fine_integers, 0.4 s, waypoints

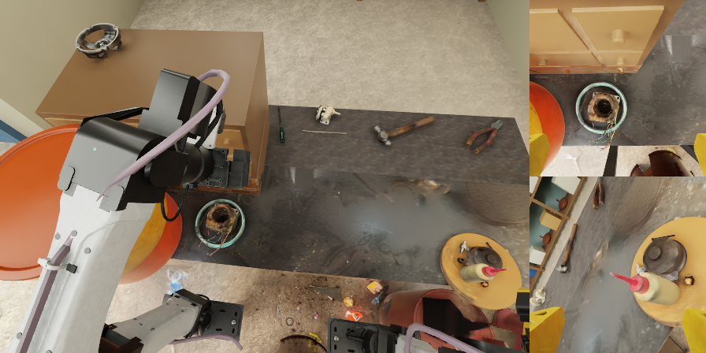R 113 -484 192, 85 -23 -47, -52 -49 -70, 76. L 271 161 384, 47 2 -88, 1 -100 -2, 94. Camera 56 9 795, 44 11 -89, 13 -99 -6
11262,-48363,19182,-20282,13635,-13804,7582,27149,16076,38362,-30297,-19,-7520,9400

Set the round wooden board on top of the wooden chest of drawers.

9012,-49250,10489,-12810,15565,-14419,7484,27160,16076,38380,-30294,-21,-7533,9400
